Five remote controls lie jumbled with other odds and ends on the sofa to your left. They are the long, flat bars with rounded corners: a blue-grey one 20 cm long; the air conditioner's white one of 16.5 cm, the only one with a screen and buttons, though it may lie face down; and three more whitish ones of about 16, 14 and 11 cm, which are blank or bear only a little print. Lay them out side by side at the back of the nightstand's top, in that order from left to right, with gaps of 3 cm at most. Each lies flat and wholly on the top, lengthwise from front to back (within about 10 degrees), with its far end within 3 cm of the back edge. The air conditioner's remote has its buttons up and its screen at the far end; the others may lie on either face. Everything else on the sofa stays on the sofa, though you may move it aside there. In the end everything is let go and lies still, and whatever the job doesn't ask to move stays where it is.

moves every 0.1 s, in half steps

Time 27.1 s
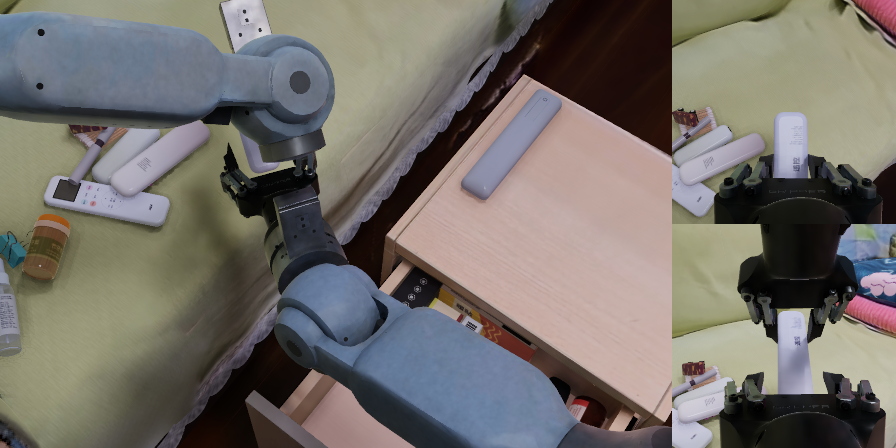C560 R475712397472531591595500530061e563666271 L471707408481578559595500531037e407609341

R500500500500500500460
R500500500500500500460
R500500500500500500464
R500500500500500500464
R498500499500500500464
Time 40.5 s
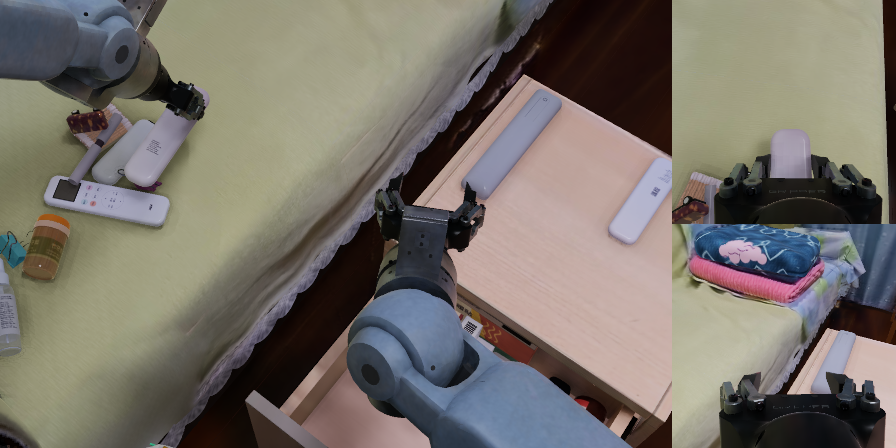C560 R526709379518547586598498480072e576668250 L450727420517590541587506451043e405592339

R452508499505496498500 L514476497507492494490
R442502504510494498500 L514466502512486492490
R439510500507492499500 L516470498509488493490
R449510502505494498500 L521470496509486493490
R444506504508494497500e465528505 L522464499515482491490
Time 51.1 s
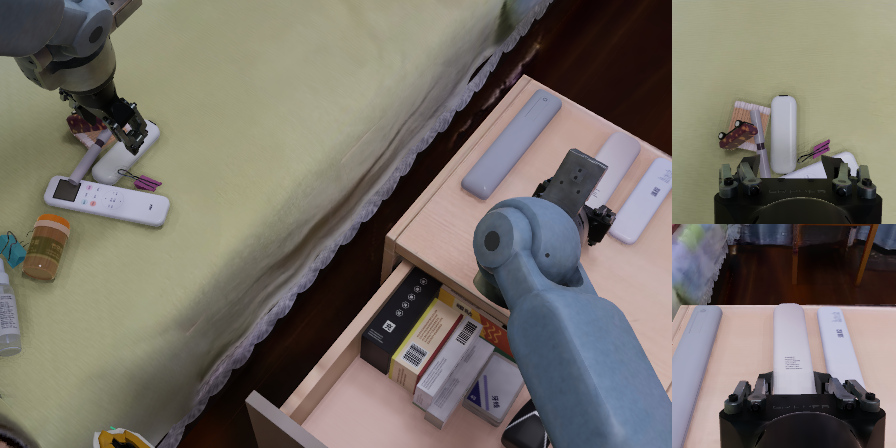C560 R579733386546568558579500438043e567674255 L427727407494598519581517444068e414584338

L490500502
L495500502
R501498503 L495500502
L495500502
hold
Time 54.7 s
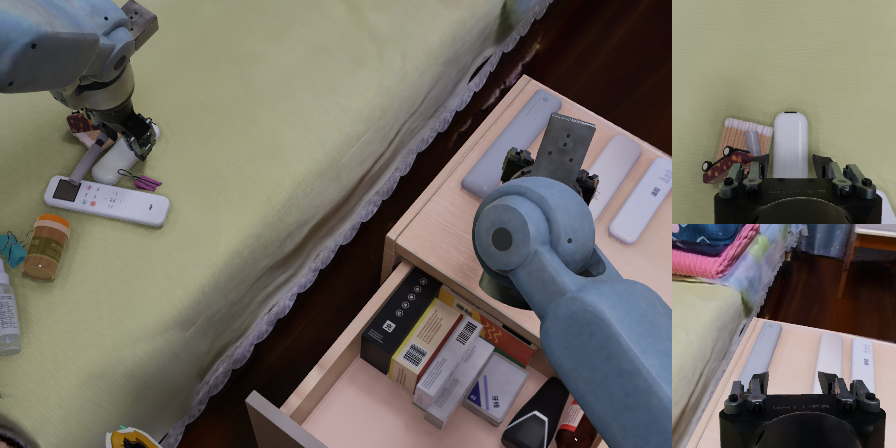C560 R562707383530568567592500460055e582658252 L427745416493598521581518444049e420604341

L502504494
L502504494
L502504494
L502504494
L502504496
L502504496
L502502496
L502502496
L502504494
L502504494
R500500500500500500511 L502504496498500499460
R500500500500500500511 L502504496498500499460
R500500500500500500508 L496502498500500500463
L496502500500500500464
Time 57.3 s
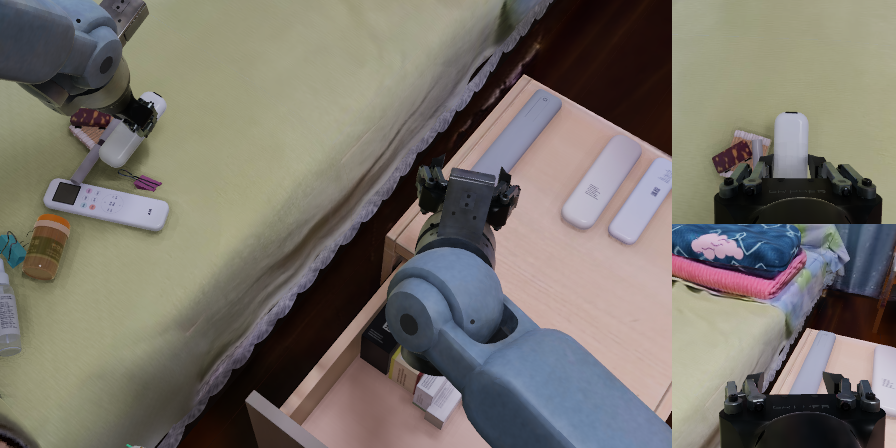C560 R538708384522552582597500474065e578665251 L433729415499593537584520450037e414586338

R450508500508492497500 L518472499511496494490e466484494
R439502505515490496500 L525468502515492491490
R426514501512486497500e473530497 L534464502517492492490
R430514501510488496500e471532496 L537462500517490490490
R431510503512490497500 L543458501521488487490
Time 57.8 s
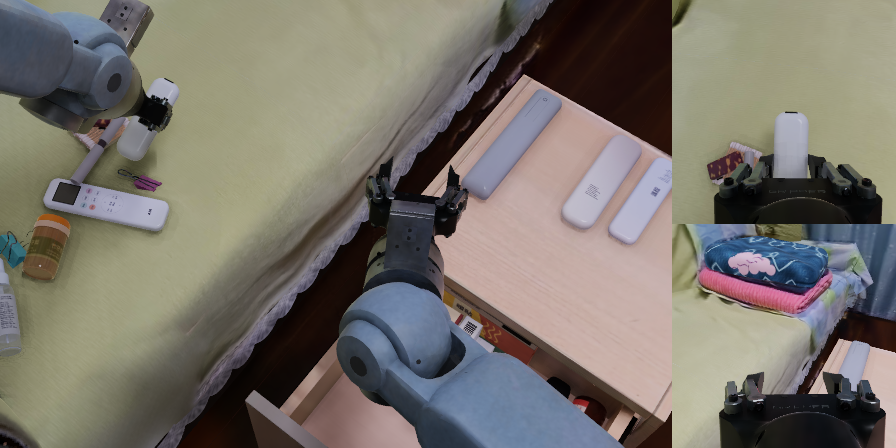C560 R522709385516541590599499483065e572670252 L440722415502587549589520460037e409582337

R454508502507492499500 L530470502514492493490e476496496
R461510501507492499500 L533476499512492492490e474504500
R452504506512492497500 L543470501518486488490
R434512502510488496500 L557470494518482488490
R436512503510488496500 L557472494514480488490
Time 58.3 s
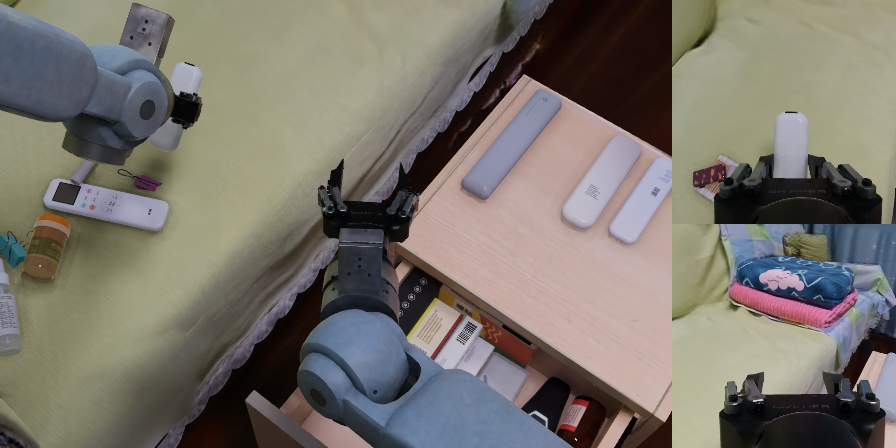C560 R509709386509532594600497491065e567674254 L450716414502579561595518475037e408582337

R441508505512490497500e466526503 L560472497514480487490e490528509
R437512506510490496500e462528501 L558474501516478487490e486540512
R440514507510490496500 L559482495510476487490
R442510508512490497500 L561482494509478489490
R442512508510490496500 L560476502509476489490e515542511
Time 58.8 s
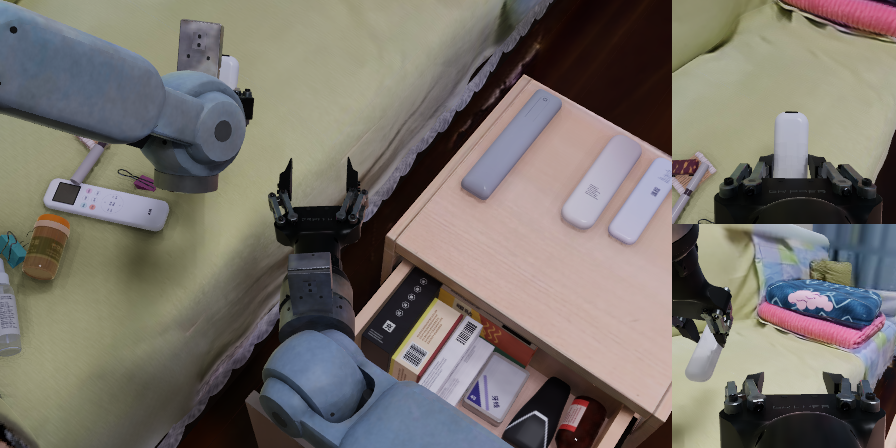C560 R493710388501520598600495500065e560678256 L464711412495572569599510496037e411589339

R441512510510490496500 L558480501507476488490e508554512
R445510518510490496500 L556484502505474487490
R446510520511490494500 L556484502505476489490
R464508534510492496500e462512518 L542484505504484491490e513540505
R483510540506496496500e467508516 L520488509504490495490e489544506
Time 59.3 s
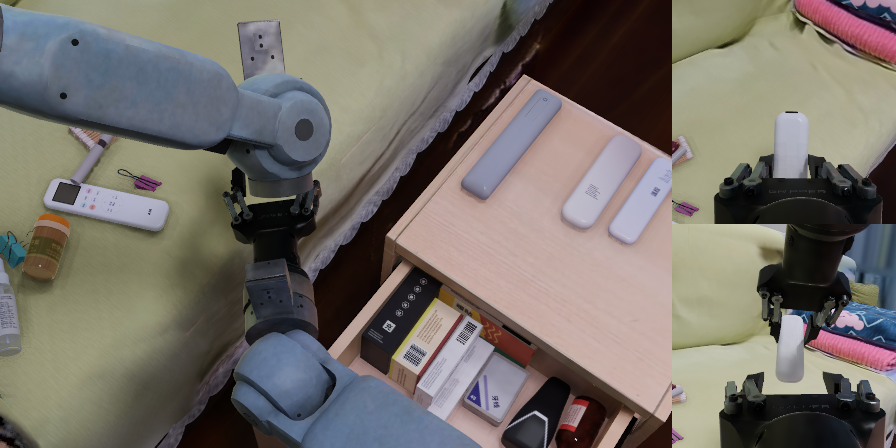C560 R480712394493511599599491508065e551680261 L477707411489570570599502514037e416599341

R502508536503500497500 L505498504502492496490
R500504530 L506498502
R501502529 L501492507
R500502526 L499492508e482522501
R500502520 L497494507e480526502
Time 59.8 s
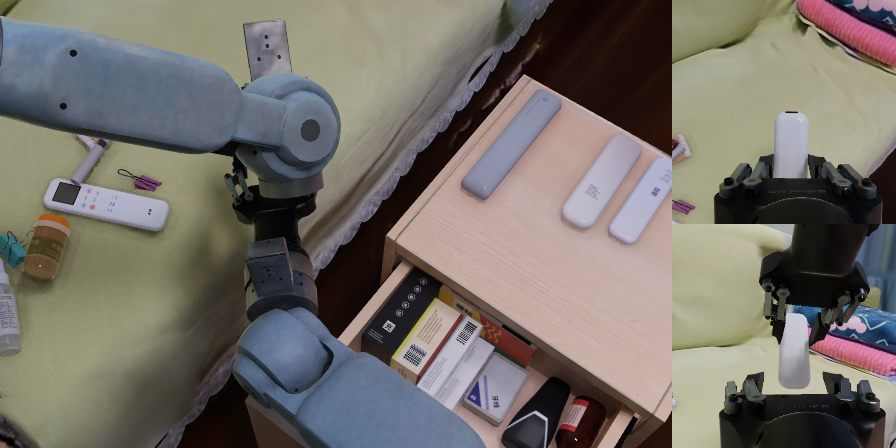C560 R479713400492510599599490509065e547680265 L478707411488570571599501516037e414604342

R500502515 L497500503
R501500513 L498496504
R501500513 L498494506
R500500515 L497494507
R498500514 L498494506e491510501
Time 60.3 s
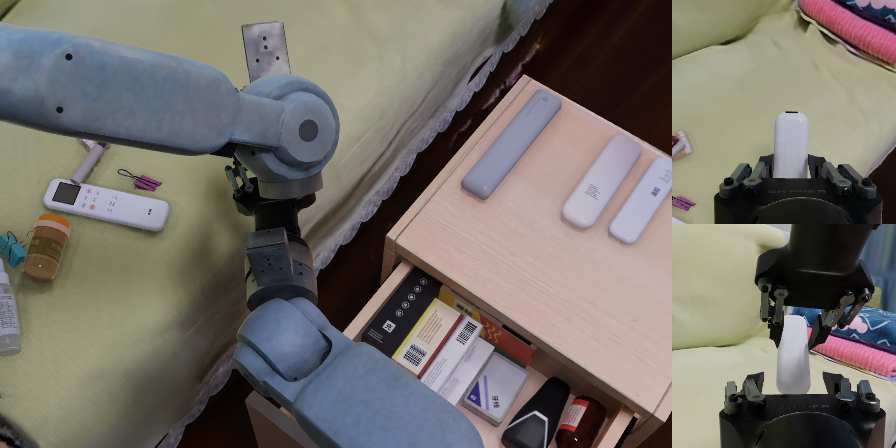C560 R479713403493510599599490508065e546680267 L478708411488570570599501516037e412606342

R500500511 L498494506e491512501
R500500504e502492510 L496496505
Re503492508 L498494506
L498494506
L498494506
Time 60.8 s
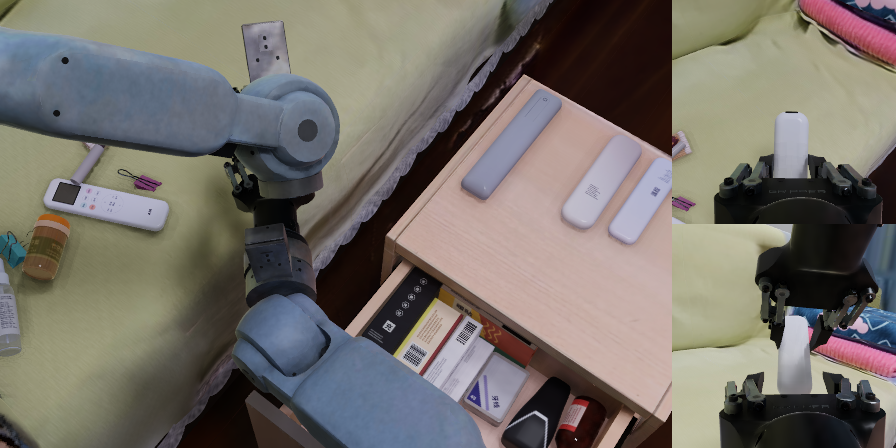C560 R479713404492510599599490508065e546679268 L478708411488570570599501516037e411608342

L498494506
L498494506
L498496506
L498496506
L498498504
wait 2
R500500500500500500460
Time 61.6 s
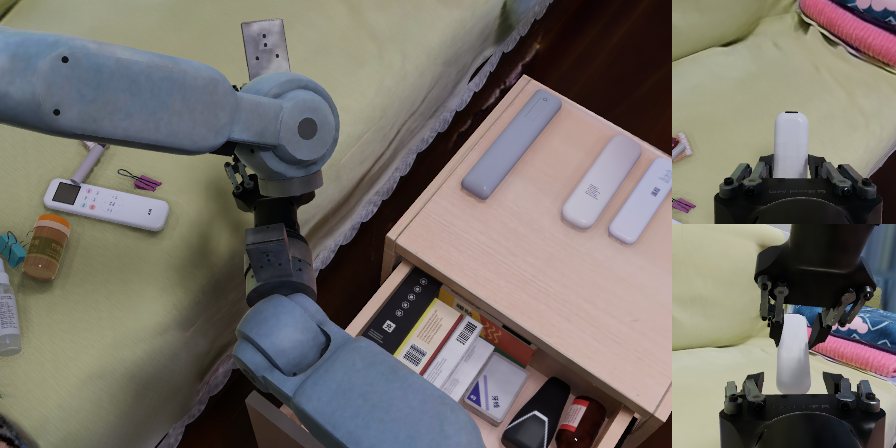C560 R479713404493510599599490508060e546679268 L477707412488570570599501516037e411608342

R500500500500500500460
R500500500500500500460
R500500500500500500464
R500500500500500500464
R500500500500500500464
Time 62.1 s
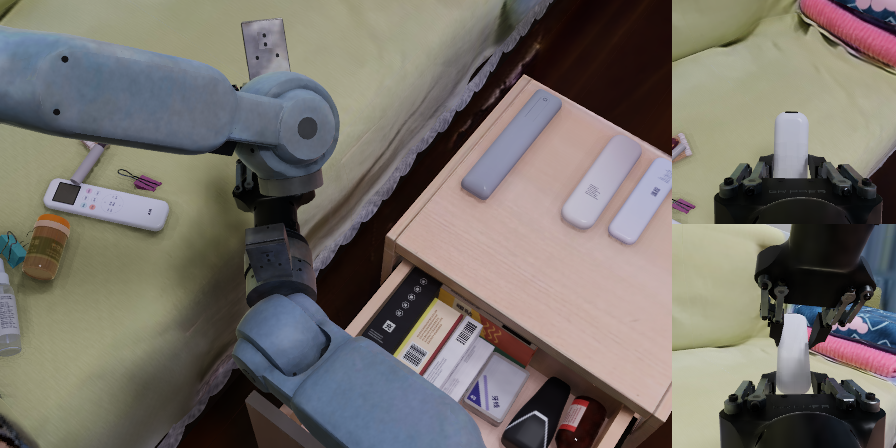C560 R479713404493510599599490508037e546679268 L477707412488570570599501516037e411608342

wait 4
L500500500500500500526
L500500500500500500526
L498500499500500500523
L499502497500500500507
hold
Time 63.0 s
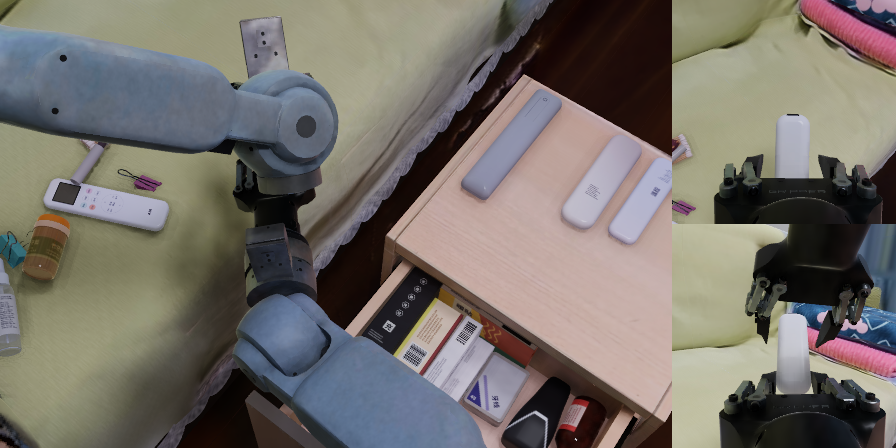C560 R479713404493510599599490508037e546679268 L477707412488570571599500516062e411607342

L502502496
L502502496
L502502496
L504490486
L504480476
R507506490 L502468464497510503500
R516514478 L496464457493520506500
R539518469497504503490 L483480469492526508500
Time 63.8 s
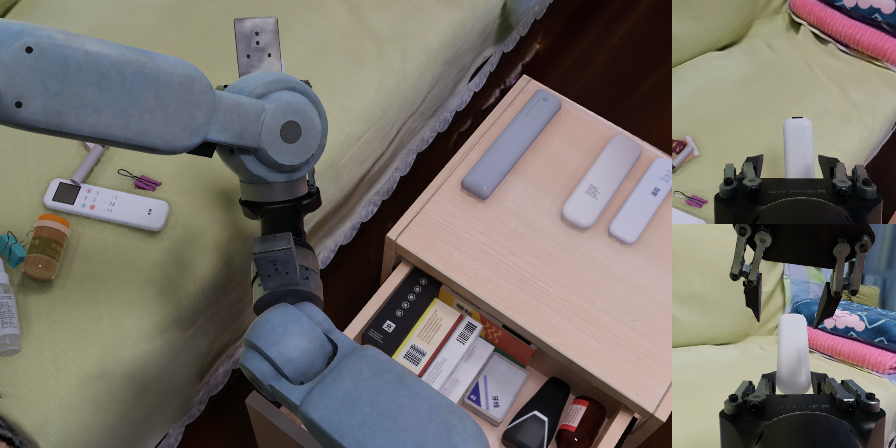C560 R482715401493510599599490508037e548679266 L477701405492571570600504507062e406602341

R555514467494508504490 L473500482492526508500
R559508469492510503490 L463510489492522508500
R559502475491510505490 L467510490495522507500
R561496478491510507490 L469510491495524507500
R570494480491512505490 L467512490492524508500
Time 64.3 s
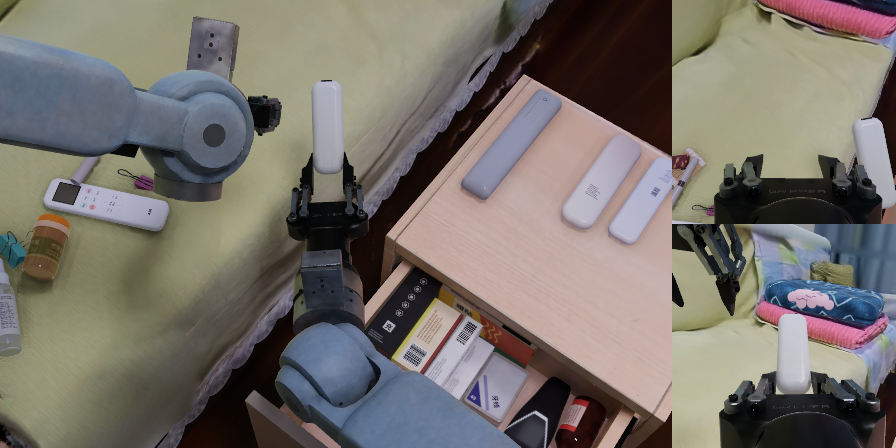C560 R499718394502518598600494499037e557679258 L469703403503575566598510485062e393598338

R543494486494508504490e516504472 L476506494496514505500
R540494487494508504490e512506472 L476508496496514505500
R556494485491510505490 L475512493493522506500
R574494484491514505490 L463512495494522508500
R547492492495508502490 L476508496496514505500
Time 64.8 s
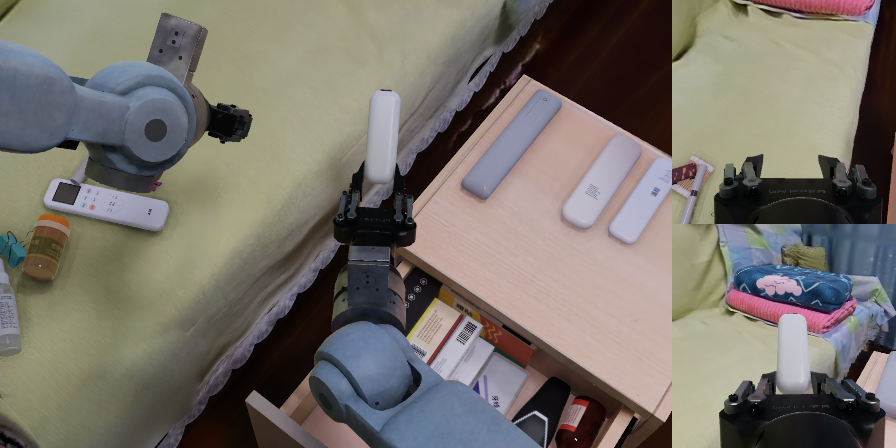C560 R514718391511526596599496490037e563678251 L463705402510578562594513468062e385595334

R541494491494508504490 L478508495496514505500
R557492488491510505490e515500474 L474510495495520507500
R575488486491512505490e520498469 L465514496494522508500
R548492490494508504490 L475510498496514505500
R544492493494508504490 L475508498496512505500
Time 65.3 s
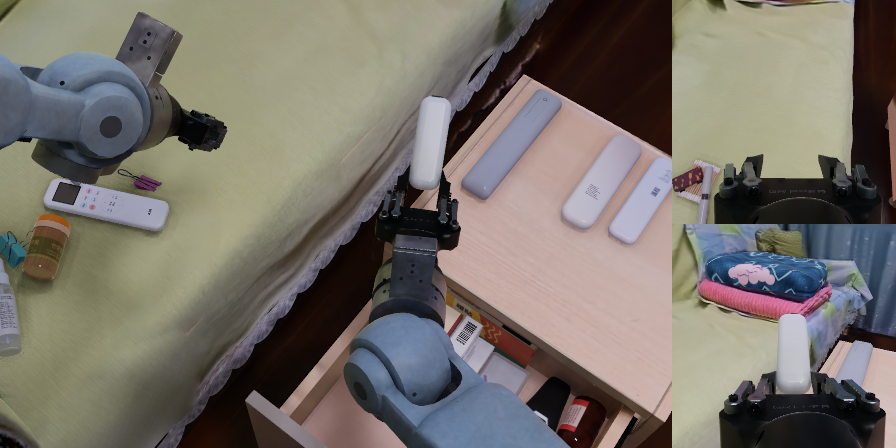C560 R527717388517533593598499482037e567677246 L458708401516581557587516453062e378593331

R557492489491510505490 L473510497495520507500
R576488489492514503490 L464512498492522508500
R548490494495510502490 L471508501496512505500
R544492493494508504490 L472506503498512506500
R559492490491510505490e509498480 L473512497495520507500
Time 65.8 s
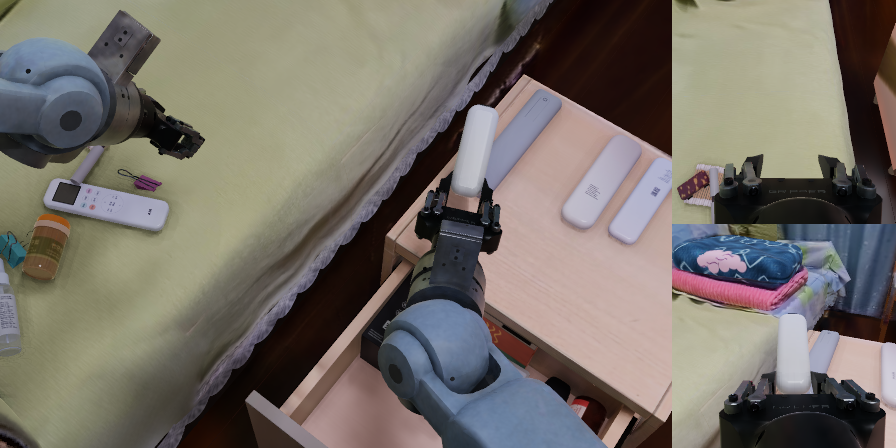C560 R541717385524541588596500473037e571674243 L452710399521584550576518438062e374591328

R578486490492514503490e509498478 L463514500492522508500
R546490494494508504490 L471508501496512505500
R547494492494508504490 L469508502497514507500
R560494491492510503490 L467514497492526508500
R561490494495510502490 L462514501494520508500
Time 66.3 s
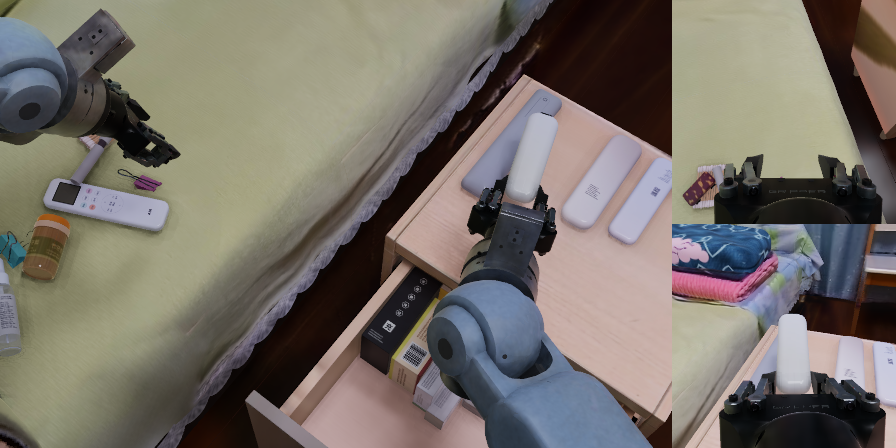C560 R556716382531548582593501464037e574673240 L445713399525588541562518423062e371589326

R557492494495510502490 L453514504494522508500
R560498491492512503490 L454518496492532509500
R569496490492512503490e503500493 L439520505491532511500e511482500
R569496490491512505490e503500493 L444520504491532511500e517484505
R567502490491512505490 L443518506492534514500
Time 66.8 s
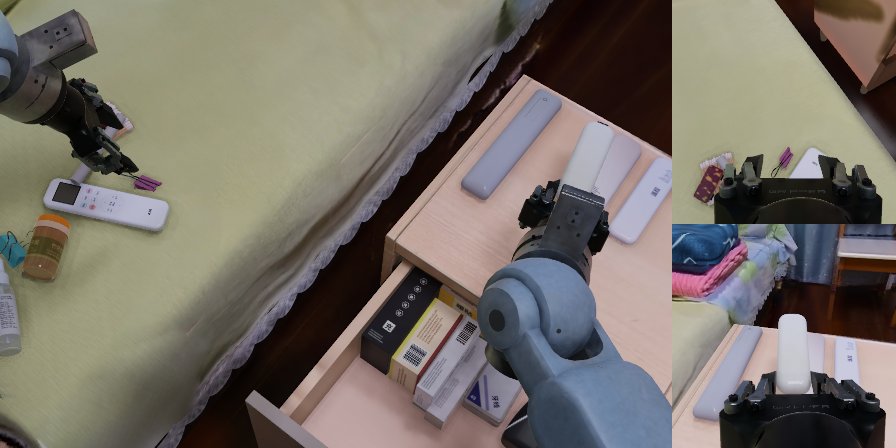C560 R571716379536555575590502456037e576672238 L434718397527593525534515407062e373586326

R569502490490512502490 L445518502493534512500
R569504490490512502490 L446518503493534512500
R569506492492512503490 L445522502493534512500
R567510491492512503490 L445524502491534511500
R566514489492512503490 L443524502491534511500
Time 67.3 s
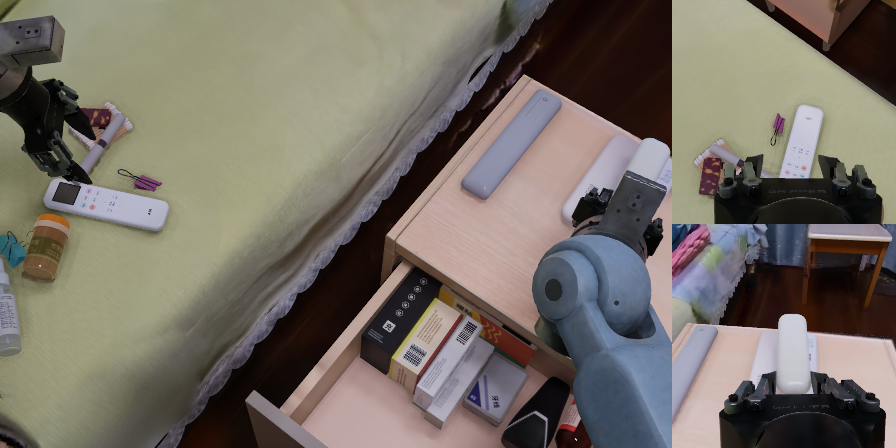C560 R587719377541563566585500447037e578669239 L421723396524597509500509400062e378587329

R565518491492512503490 L446522503493532512500
R563522490490512502490 L449520502493532512500
R556526491492512503490 L464516502494522508500
R544526495494510504490e509486515 L477510503498510506500
R530524495494506504490e512482514 L487506501498506504500
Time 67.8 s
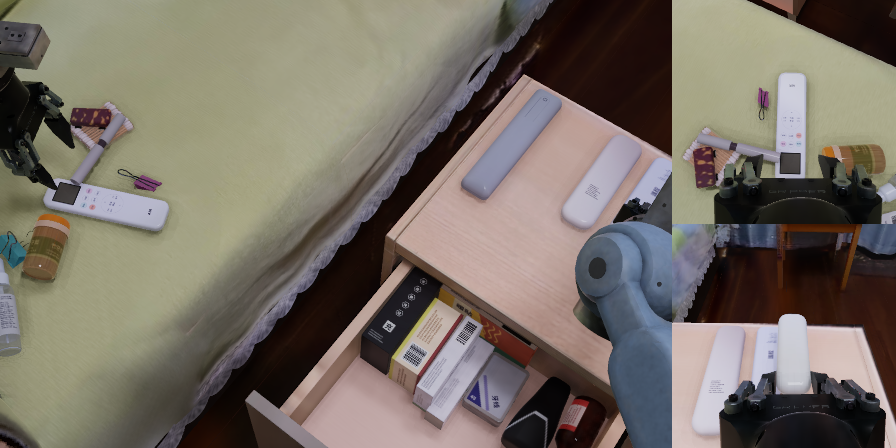C560 R600725374545569557579499439037e579668241 L413726396518598500479504402062e382590332

R527518498 L494504499e496508500
R520520500 Le492508499
R517520496498502499490
R512516497
R507512499
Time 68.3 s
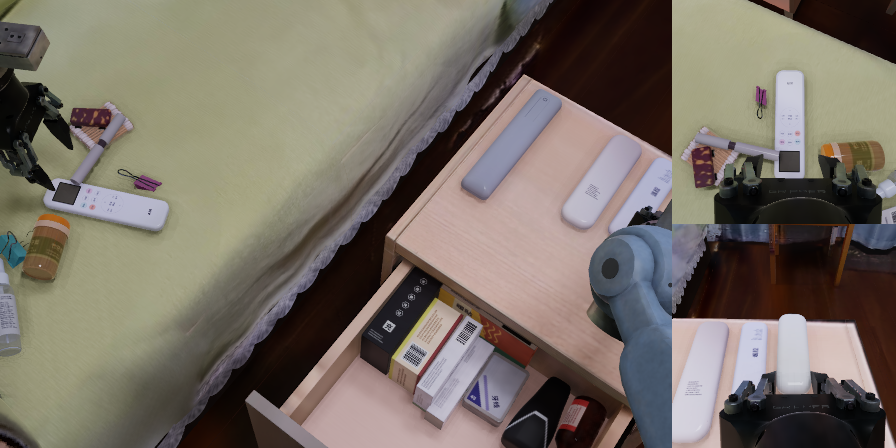C560 R604729374545569556579498438037e580666242 L412727396517599500478504402062e382590332

R504510500e507490503
R504512500e509488504
R506510501
R506510501
R506506501
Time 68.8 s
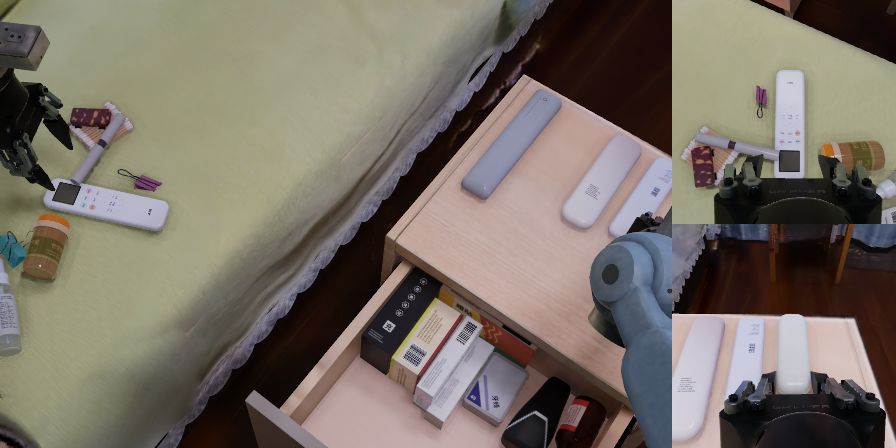C560 R605732373545570556579498438037e581665242 L412727396517599500479504402062e382591332

hold
hold
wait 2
R499500502500500500514 L502502501
R499500502500502500513 L504506500
R499500502500500500511 L510514498
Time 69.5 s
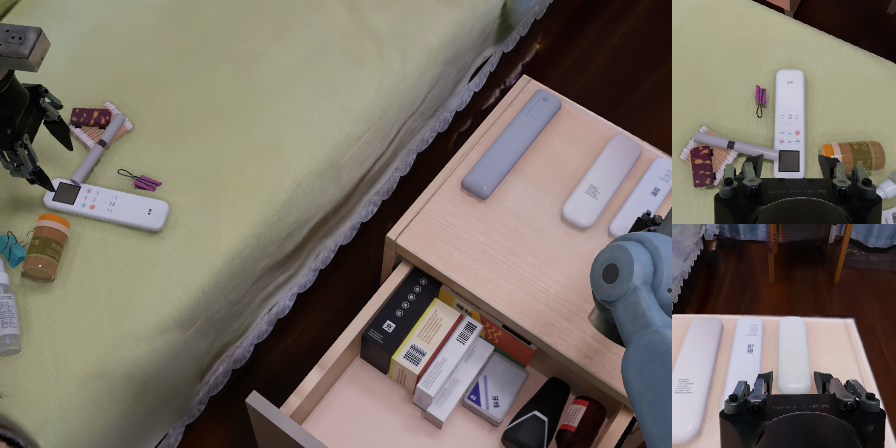C560 R605732374546569556578498438047e581665243 L412728396517599500479503402062e382591333

L516520498
L519524497498502499500
L519524497
R500492496 L519524497
R498486495 L519524497
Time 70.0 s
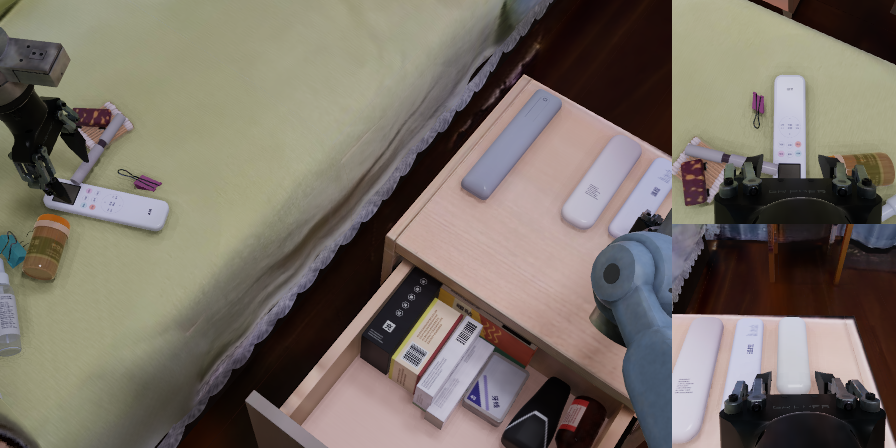C560 R605731373546569556579498438048e581665242 L416734395517599499478503402062e385595335

R489468495 L516526498
R483456493e516482494 L514526497
R476446494502494501500e523476486 L514526497
R472446495502488501500 L513526499
R464450493500484500500 L512528498
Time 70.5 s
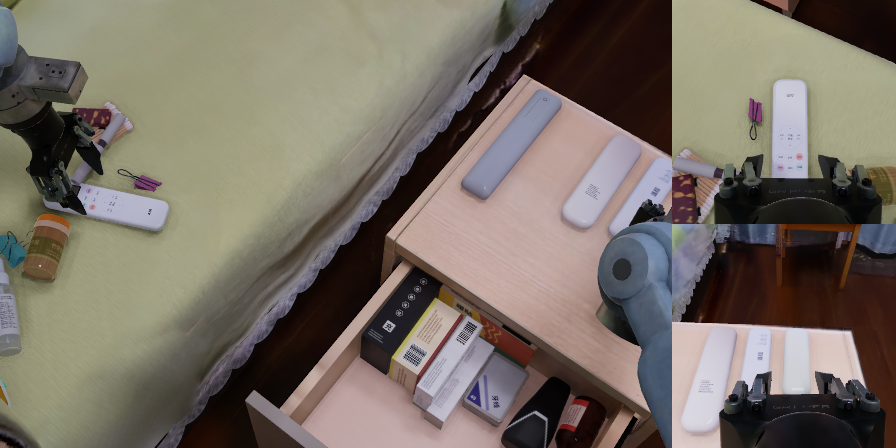C560 R601721371543570558582498442048e586660239 L419740395517599499478503403062e388599336

R463450495500482500500 L512528498
R460456498502482501500 L510526498
R464460498502484501500 L509522499
R470474498502488501500e522466494 L506516501
R477478499502492501500e520464498 L508508501
